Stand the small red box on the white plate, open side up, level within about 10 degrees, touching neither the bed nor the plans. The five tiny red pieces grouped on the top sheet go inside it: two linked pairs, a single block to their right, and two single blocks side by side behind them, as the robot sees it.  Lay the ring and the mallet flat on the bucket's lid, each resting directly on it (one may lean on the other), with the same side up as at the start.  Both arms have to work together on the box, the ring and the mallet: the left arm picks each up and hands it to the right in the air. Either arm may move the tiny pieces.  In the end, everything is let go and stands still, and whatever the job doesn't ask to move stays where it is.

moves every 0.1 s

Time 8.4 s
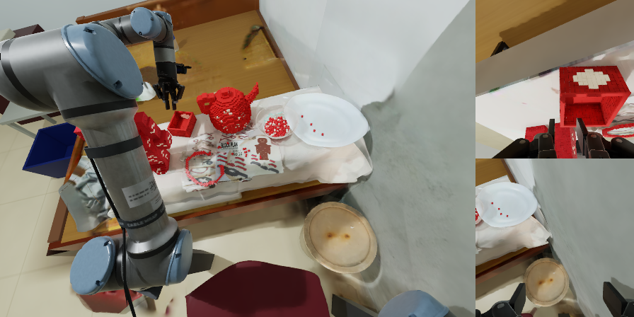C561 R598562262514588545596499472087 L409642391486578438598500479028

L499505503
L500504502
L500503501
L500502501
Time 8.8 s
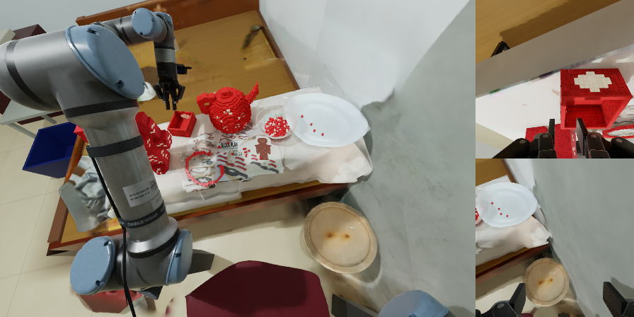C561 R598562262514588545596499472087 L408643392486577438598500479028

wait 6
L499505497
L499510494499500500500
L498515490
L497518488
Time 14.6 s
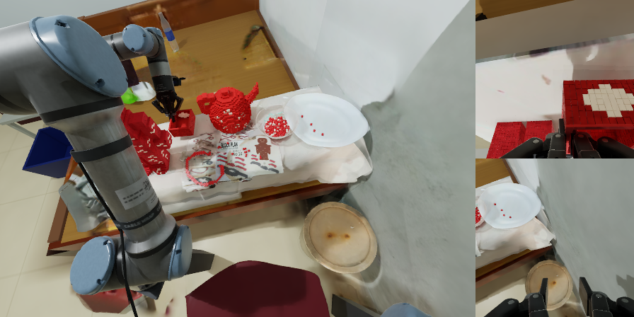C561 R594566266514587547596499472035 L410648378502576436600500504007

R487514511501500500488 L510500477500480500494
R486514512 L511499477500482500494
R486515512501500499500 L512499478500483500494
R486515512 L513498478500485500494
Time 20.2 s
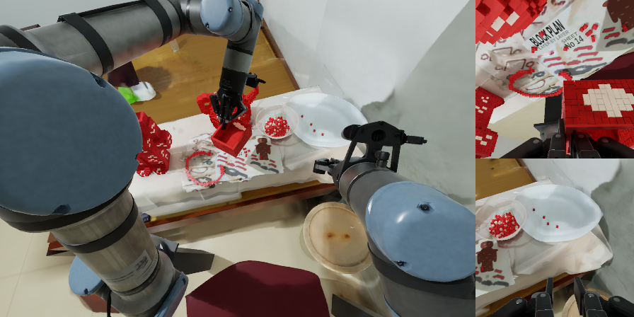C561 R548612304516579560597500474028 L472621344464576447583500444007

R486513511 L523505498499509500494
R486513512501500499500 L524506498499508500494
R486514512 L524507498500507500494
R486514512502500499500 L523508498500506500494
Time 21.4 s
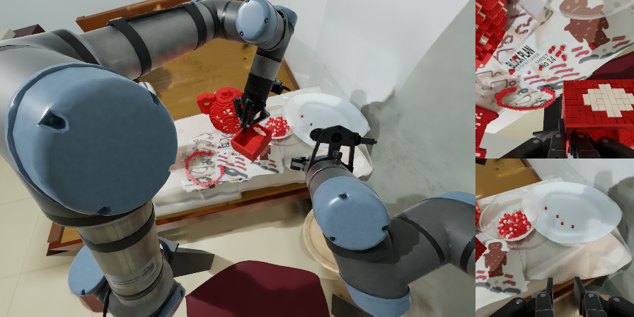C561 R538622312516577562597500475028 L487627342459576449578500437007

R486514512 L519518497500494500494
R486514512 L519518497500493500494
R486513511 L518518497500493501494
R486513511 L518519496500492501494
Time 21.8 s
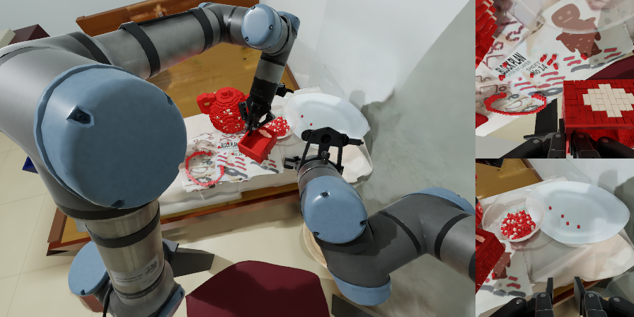C561 R535625314516576562597500475028 L491630342462576448581500441007

R486514511501499500500 L517520496500491500494
R486514511 L517520496500490500494
R486514511 L516521496500489500494
R486514511 L515521495499489500494
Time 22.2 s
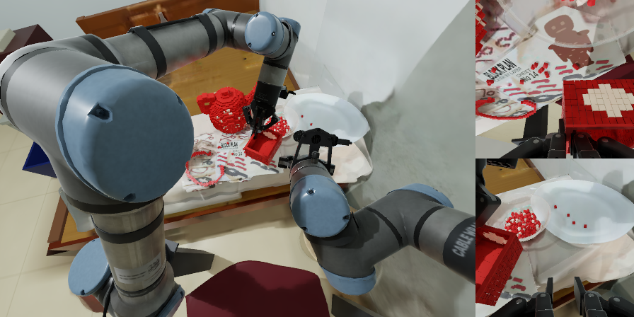C561 R532629317516576563597500475028 L496635341467576445586500448007

R486513511501500499500 L514520495499489500494
R489510509 L511517496499492500494
R490509508 L510516497499492500494
R491509507 L508515497499492500494
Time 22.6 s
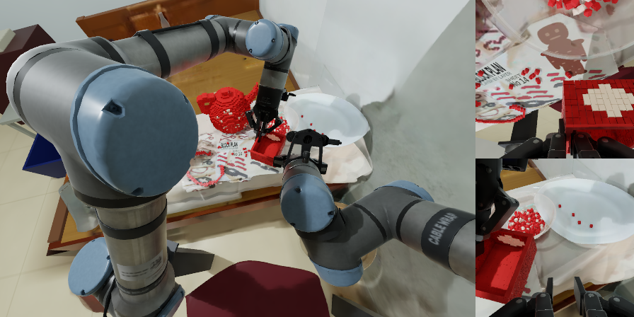C561 R529632319516576564597500476028 L499638340471576442589500455007

R491508507 L508515497499492501494
R491508506 L507515497500491501494
R492507506 L506514497500492501494
R493507506501500500500 L506513497500492500494
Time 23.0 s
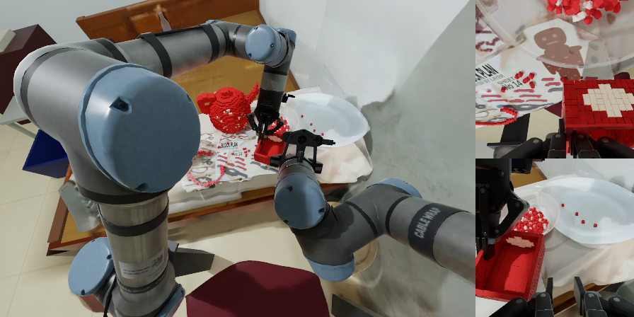C561 R527634321516575564597500475028 L501641340475576440592500461007

R493506505 L505512497500493500494
R494506505 L505511497499494500494
R495504504 L503509498499496500494
R496504503 L503509498499496500494
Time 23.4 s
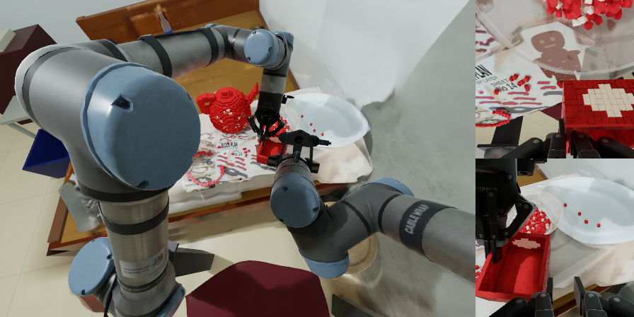C561 R525635322516575564597500475028 L502643339478576439594500466007

R496504503 L502508498499496500494
R496504503 L502508498500496500494
R496503503 L502508498500496500494
R496503503 L502508498500496501494
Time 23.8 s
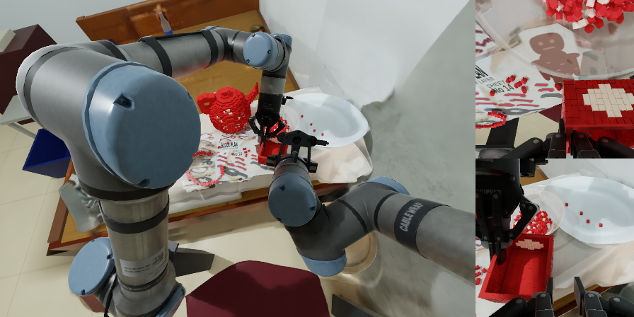C561 R525636322516575564597500475028 L503645339480576438595500469007

R497503503 L502507498500497501494
R497503502 L502506498499497500494
R497503502 L502506498
R497503502 L502506498499497500494
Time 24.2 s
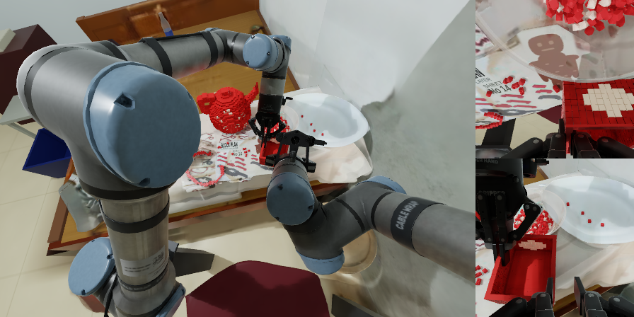C561 R524636323516575564597500475028 L504646339482576438596500471007

R497502502 L502506499
R497502502 L502507499500497500494
R497502502 L501507499500497500494
R497502502 L501507498500497500494
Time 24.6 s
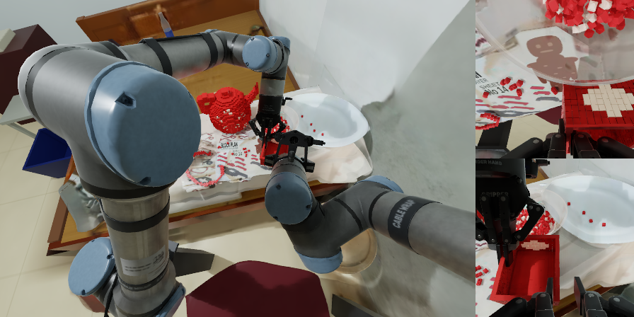C561 R523637323516575564597500475028 L504647339483576438596500474007

R497503502 L501506498499497501494
R497503502 L502506498
R498502502 L501505499499498501494
R498502502 L501505499
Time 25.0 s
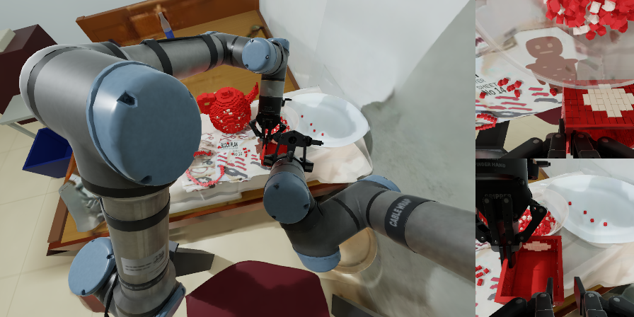C561 R523638324516575564597500475028 L505648338484576437597500476007

L500503499
L500503499
L500502500
L500502500
hold
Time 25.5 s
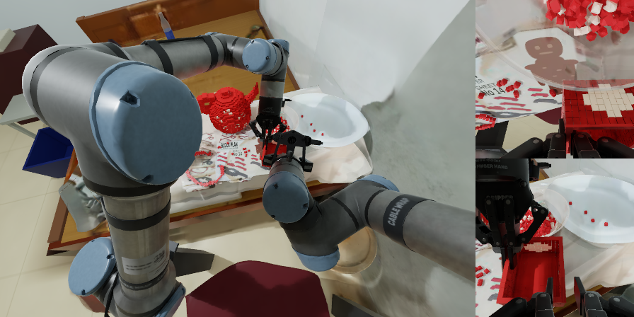C561 R523638324516575564597500475028 L505648338484576437597501476007

hold
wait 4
R501505503501500500500
R502510506501499501500
R503515509
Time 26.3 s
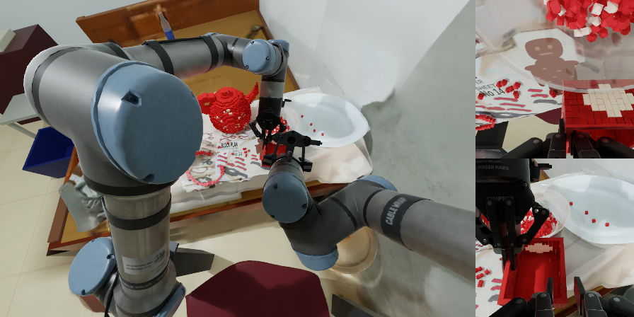C561 R522638324516575565597500475028 L505648338484576436597501476007

R504518510
R505520511501499501500
R505521511
R504517509
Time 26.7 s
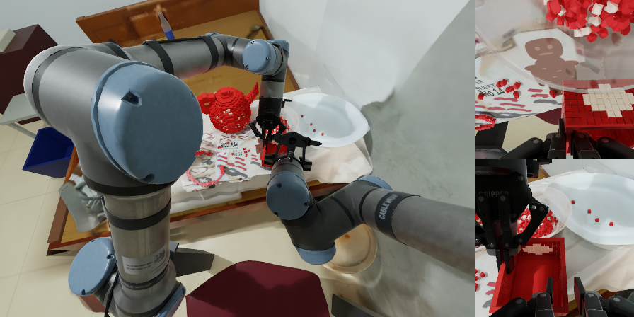C561 R523643327515574566597501476028 L505648338484576436597501476007

R503516508
R503514507
R502512506
R502509506
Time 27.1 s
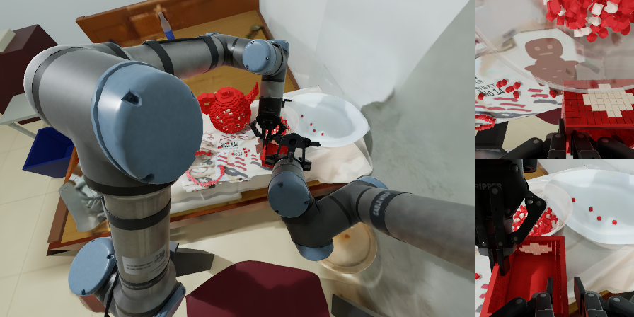C561 R524646329515574566597501477028 L505648338484576436597501476007

R502507504
R501505503
R501503502500500501472
R501502501500500501472
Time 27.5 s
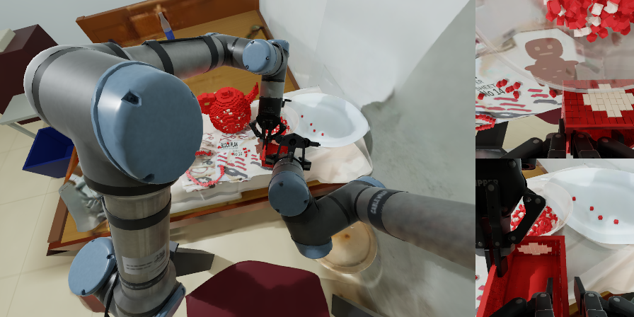C561 R524648330515574566597502477028 L505648338484576436597501476007

R501501501500500501472
hold
R501501500500500500483
R500501499500500500493
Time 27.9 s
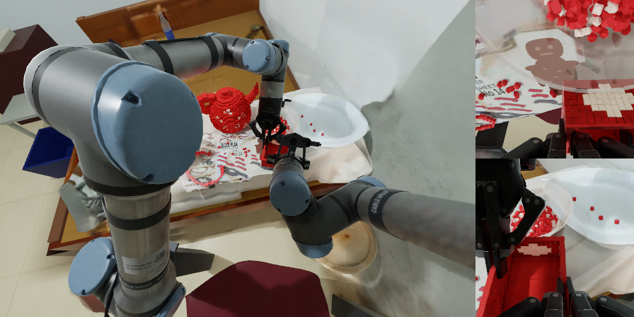C561 R524648330514574566597503477007 L505648338484576437597501476007

R500501499500500499493
R500501499500500499493
hold
hold
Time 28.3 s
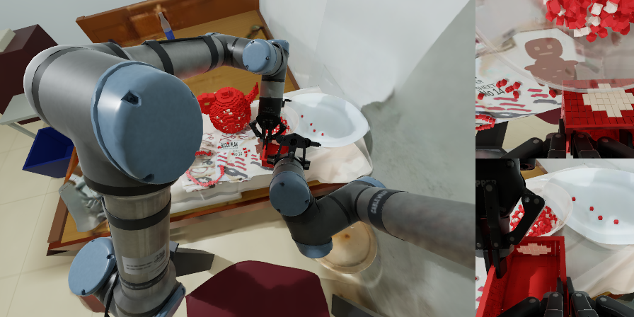C561 R524648330514574566597502476007 L505648338484576436597500476007

hold
hold
L500500500500500500516
L500499500500500500516
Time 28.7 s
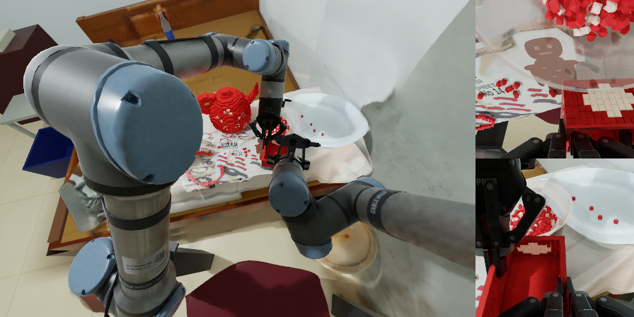C561 R524648330515574566597502476007 L505648338484575436597500476007

L500499501500500500516
L500498501500500500516
L500495501500500500511
R500498501 L500493502
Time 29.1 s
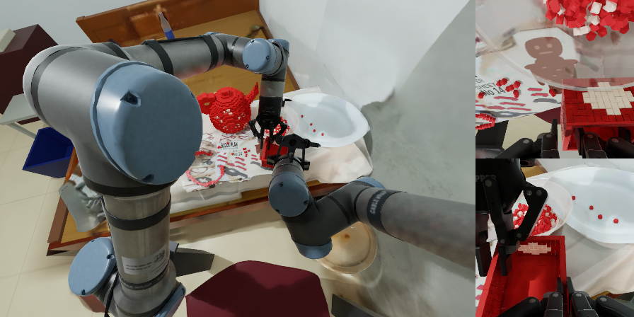C561 R524648330515574566597501477007 L505648338484576436597500476022

R500498501 L500491502
R500498501 L500492502
R500498501 L500492502
R500498501 L500492502
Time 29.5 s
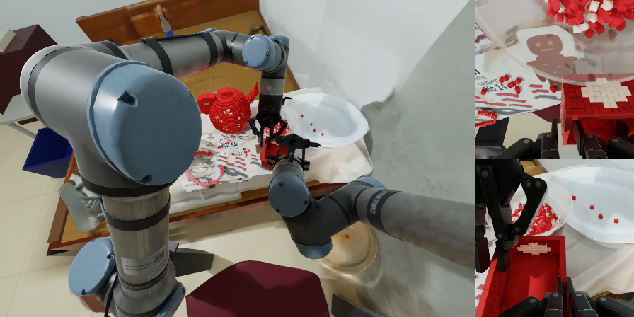C561 R524648330515574566597501477007 L505646338484576436597501476022

L501493502
L501493502
L501493502
L501494502
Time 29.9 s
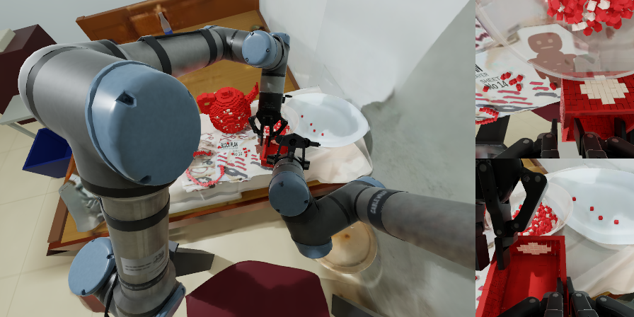C561 R524648330515574566597502477007 L505644339484576436597501476022

L500494502
L500495501
L500495501
L500496501
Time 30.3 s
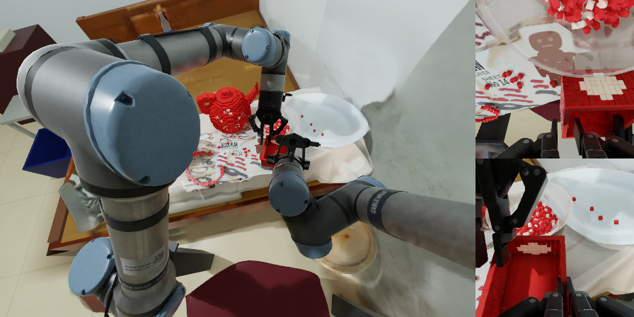C561 R524648330515574566597502477007 L505643339484576436597501476022

L500496501
L500496501
L500496501
L500496501
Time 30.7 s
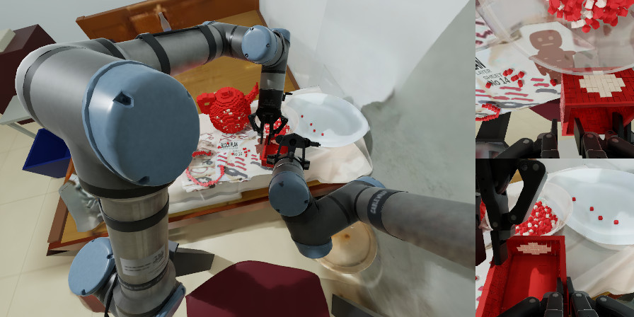C561 R524648330515574566597502477007 L505642339484576436597501476022

L501496501
L501496501
L501496501
L500496501
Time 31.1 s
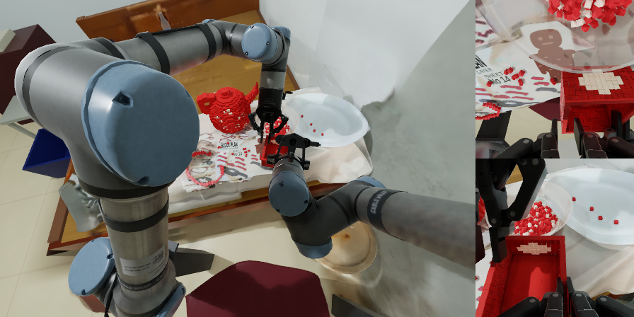C561 R524648330515574566597502476007 L505641340484576436597501476022

L500497501
hold
hold
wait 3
L495502500508500498500
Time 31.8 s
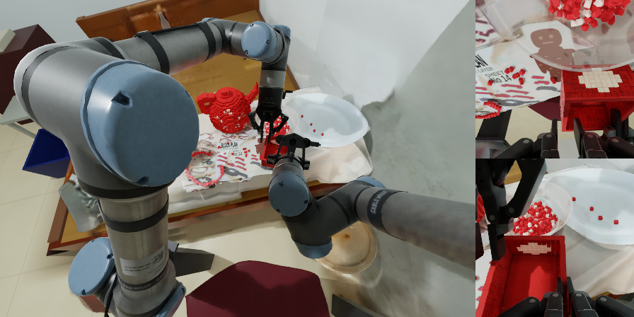C561 R524648330515574566597502476007 L505640340484576436597500476022

L490503499515500496500
L485504498522501494500
L482505498526501493500
L480505498528502492500
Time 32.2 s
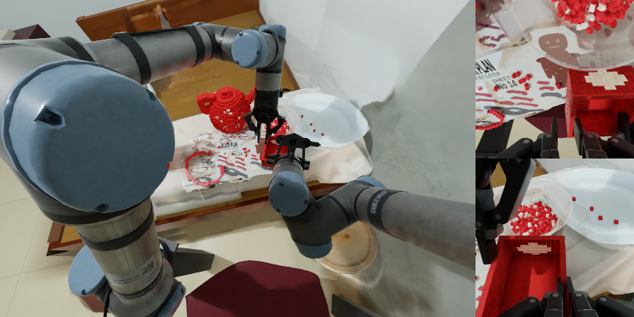C561 R524648330515574566597502476007 L502641340487585449597500476022

L479505498529502492500
L479505498529502492500
L479506498528501493500
L480507498526501493500
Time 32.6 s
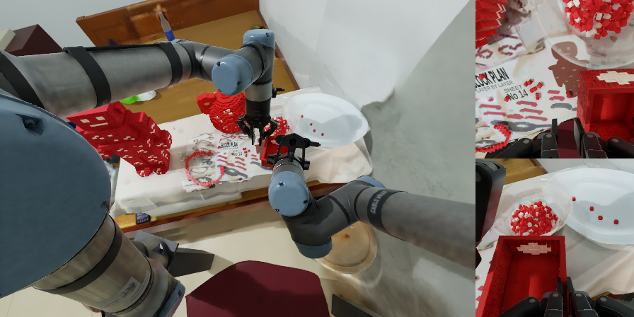C561 R524648330515574566597502477007 L497642340493596472597500474022

L480508498524501494500
L482509498521501494500
L483510498519501495500
L487509498513501496500
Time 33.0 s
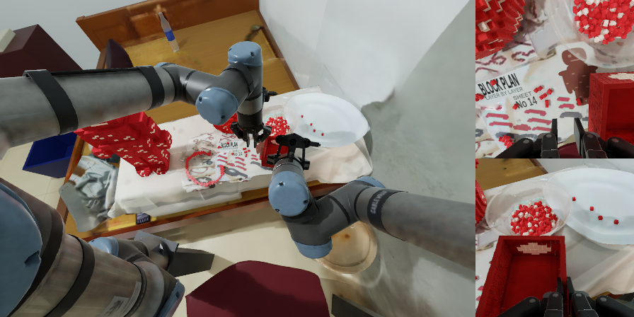C561 R524648330515574566597502477007 L493644340497599490596500473022

L489510498510500497500
L490511498508500498500
L491510498506500498500
L492511498505500499500
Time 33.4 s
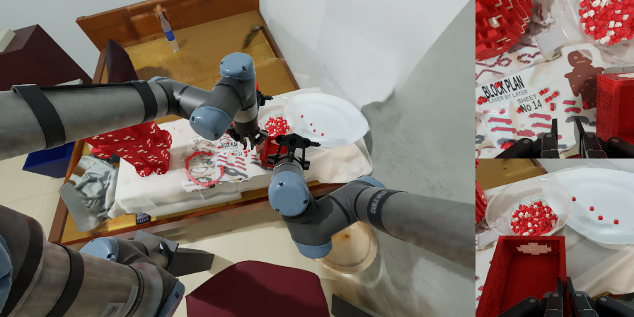C561 R524648330515574566597502477007 L491646339500600497596500473022

L493511498
L494511498
L495511498
L495511498
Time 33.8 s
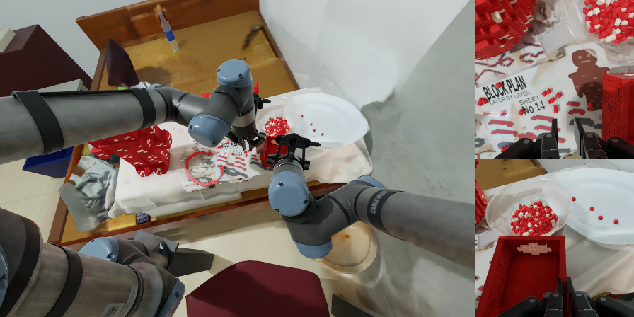C561 R524648330515574566597502477007 L489648339500600500596500473022

L496510498
L496510498
L496510498
L497510498
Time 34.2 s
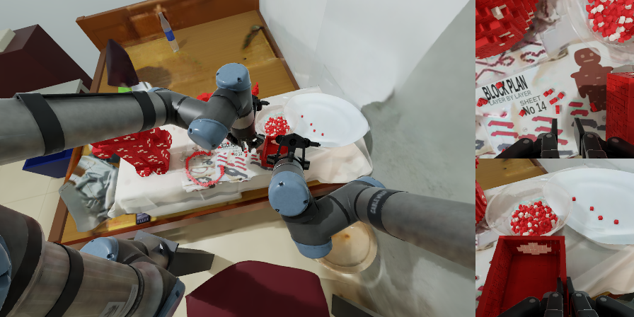C561 R524648330515574566597502477007 L488649339500600500596500473022

L497509498
L497508498
L497508498
L497507498
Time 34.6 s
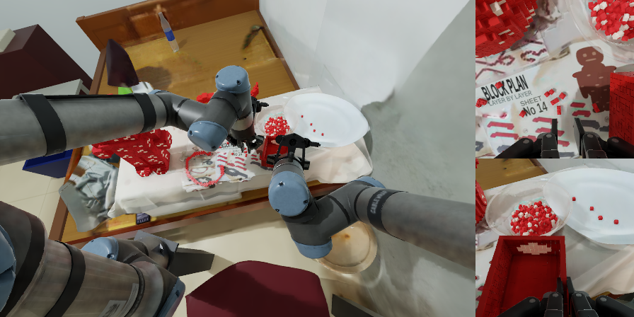C561 R524648330515574566597502477007 L488651339500600500596500473022

L497507499
L498507499
L498507499
L498507498
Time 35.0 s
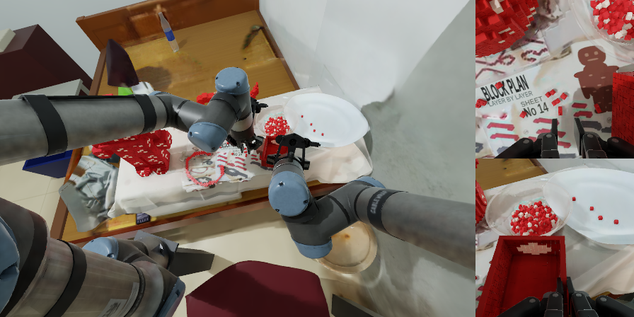C561 R524648330515574566597502477007 L487652339500600500596500473022

L498507498
L498507498
L497507498
L497507498
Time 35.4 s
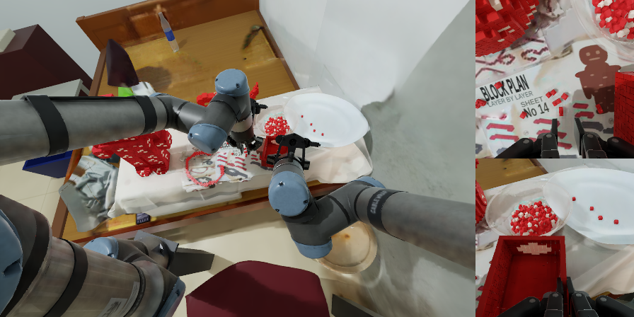C561 R524648330515574566597502477007 L487653339500600500596500473022

L498506498
L498505499
L499504499
L499503499
L499503498
L499503498
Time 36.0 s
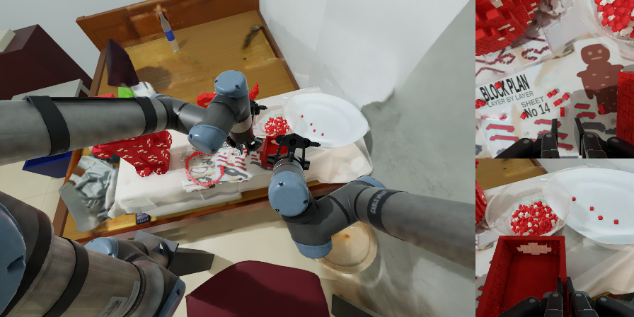C561 R524648330515574566597502477007 L487654339500600500596500473022

L500502499
hold
hold
hold
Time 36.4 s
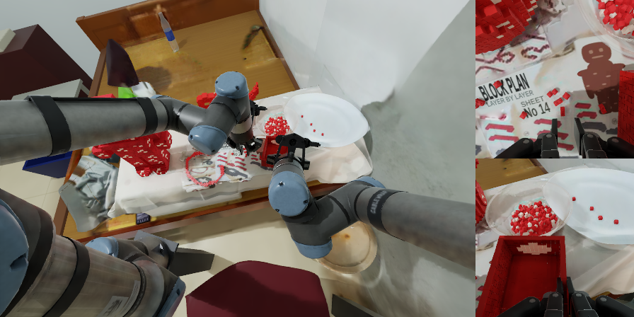C561 R524648330515574566597502477007 L487654338500600500596500473022

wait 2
L500505501
L500511501501498500500
L499517502
L498520501500497500500
L499520500
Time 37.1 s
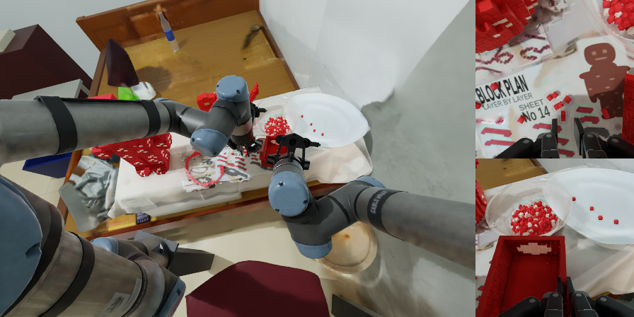C561 R524648330515574566597502477007 L487657339500600500597500474022

L499518500
L499514500
L499511500
L499507500
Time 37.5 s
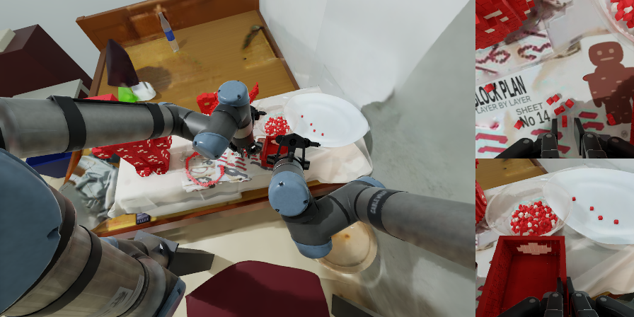C561 R524648330515574566597502477007 L486661339500600500597500475022

L499504500
L499502499500500500478
L499501499500500500478
L500501499500500500478
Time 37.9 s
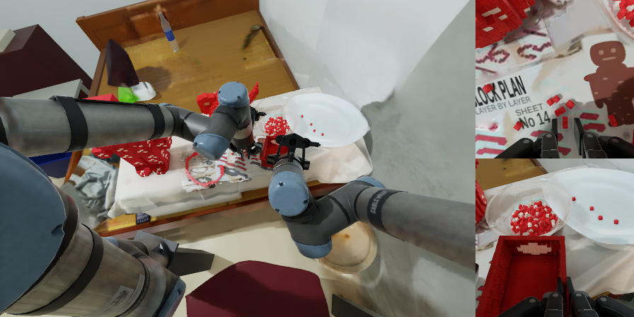C561 R524648330515574566597502477007 L486662339500600500597500475018

hold
L500500500500500500488
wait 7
L501494500500503500496
L501488500499507500496
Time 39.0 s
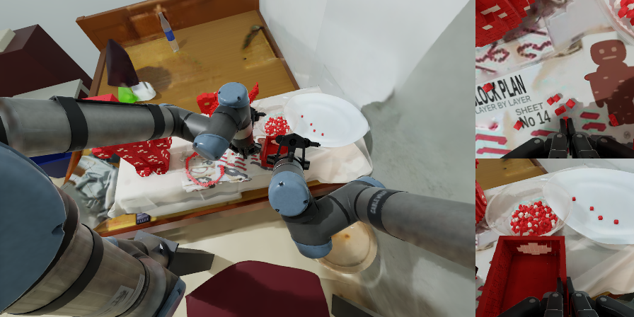C561 R524648330515574566597502477007 L486662339500600500597500475004

L502482500499510500496
L503477501499513500496
L503478501499512500496
L503478501499515500496
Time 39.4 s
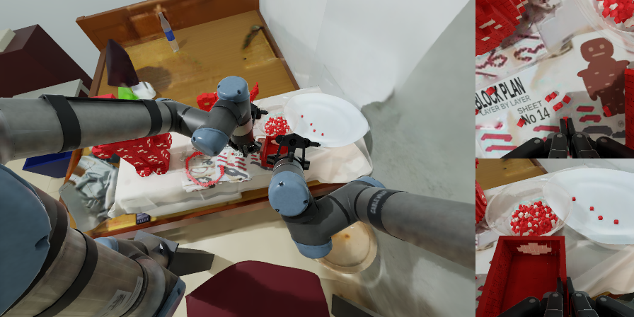C561 R524648330515574566597502477007 L486658338499600498594500467004

L504478500499518501496
L504478500498522501496
L505477500498525501496
L504480500498523501496
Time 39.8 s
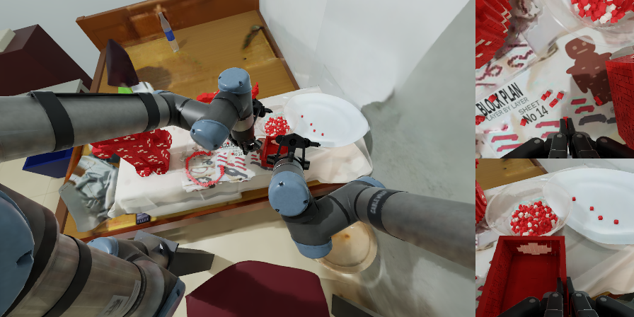C561 R524648330515574566597502477007 L487653338498600497587500451004

L504482500498520501496
L503487500499514501496
L502491500500509500496
L501494501500505500496
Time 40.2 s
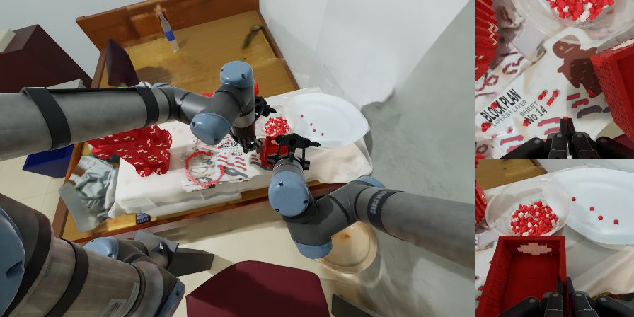C561 R524648330515574566597502477007 L488650338497600495580500440004

L501496501
L501497501
L501498501
L501498501
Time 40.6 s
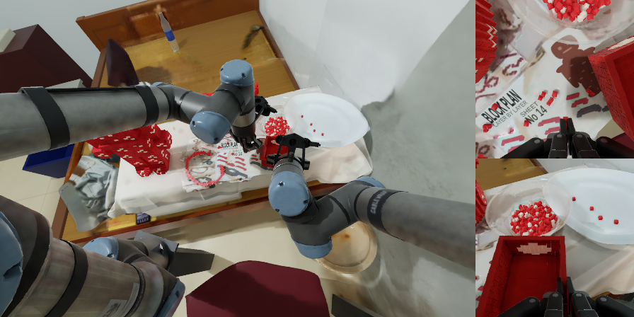C561 R524648330515574566597502477007 L488649338497600495579500438004

hold
hold
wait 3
L503496500499500501496
L508492500497500503496
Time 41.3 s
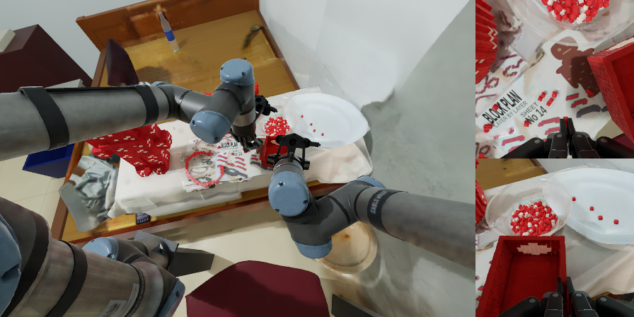C561 R524648330515574566597502477007 L489648338497600496579500438004

L511488500496500504496
L514486500494500505496
L515485500494500505496
L516485500494501505496
